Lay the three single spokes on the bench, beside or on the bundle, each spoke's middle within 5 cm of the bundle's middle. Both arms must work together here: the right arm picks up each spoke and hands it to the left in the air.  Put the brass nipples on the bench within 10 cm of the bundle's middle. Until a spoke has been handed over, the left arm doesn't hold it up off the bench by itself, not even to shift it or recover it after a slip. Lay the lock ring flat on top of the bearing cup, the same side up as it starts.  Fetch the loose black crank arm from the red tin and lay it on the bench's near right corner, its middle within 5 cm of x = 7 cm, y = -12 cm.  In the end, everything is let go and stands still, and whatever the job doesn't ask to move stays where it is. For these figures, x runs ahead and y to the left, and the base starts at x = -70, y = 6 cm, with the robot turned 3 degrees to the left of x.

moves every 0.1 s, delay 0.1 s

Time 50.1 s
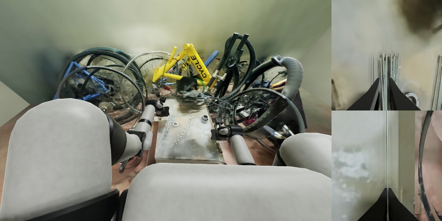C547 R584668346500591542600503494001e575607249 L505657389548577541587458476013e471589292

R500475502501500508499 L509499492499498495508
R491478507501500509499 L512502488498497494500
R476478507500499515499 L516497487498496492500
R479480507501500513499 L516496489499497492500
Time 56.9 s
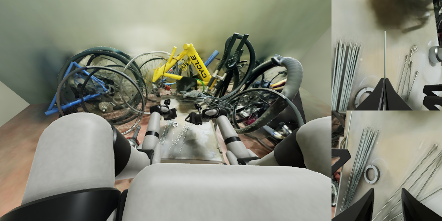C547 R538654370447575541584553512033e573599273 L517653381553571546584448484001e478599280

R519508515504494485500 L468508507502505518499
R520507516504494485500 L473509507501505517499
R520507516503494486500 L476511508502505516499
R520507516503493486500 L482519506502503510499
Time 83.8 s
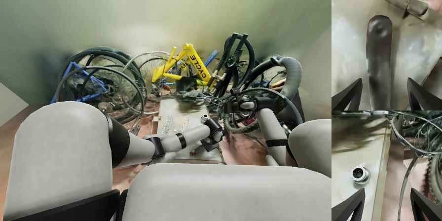C547 R598625374494574567600501508055e596592262 L563658323521597510539501408055e486590286

L495491499
L498488500
L499490500
L497493500
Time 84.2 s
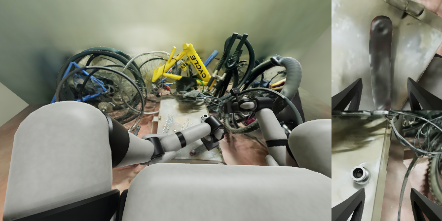C547 R598625374494574567600501508055e596592262 L562654323520597510539501408055e485590286

L497493500
L497494500
L497494500
L497495499
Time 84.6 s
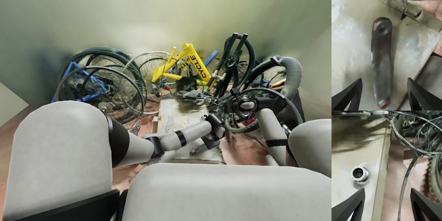C547 R598625374494574567600501508055e596592262 L562650323520597510540501408055e485590286

L498497500
L497501500
L497502499
L497502499
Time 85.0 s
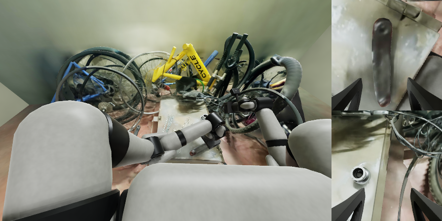C547 R598625374494574567600501508055e596592262 L562649323520597510540502408055e485590286

L497502499
L497502499
L497502499
L498502499
L500501500
hold
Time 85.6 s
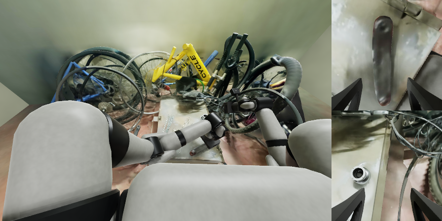C547 R598625374494574567600501508055e596592262 L562649323520598510540502408055e485590286

hold
hold
hold
hold
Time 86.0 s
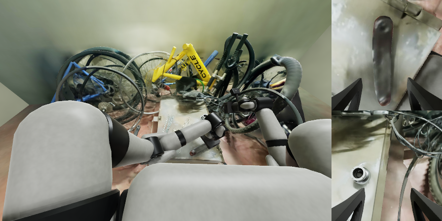C547 R598625374494574567600501508055e596592262 L562649323520598510540501408055e485590286

hold
hold
hold
hold
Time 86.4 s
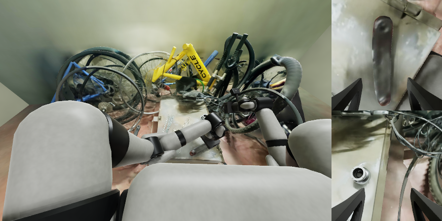C547 R598625374494574567600501508055e596592262 L562649323520598510540501408055e485590286

hold
hold
hold
hold
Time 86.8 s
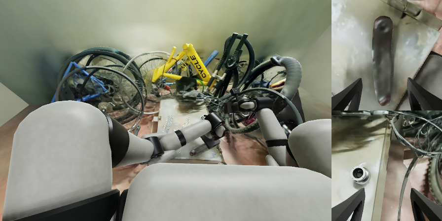C547 R598625374494574567600501508055e596592262 L562649323520598510540501408055e485590286

done
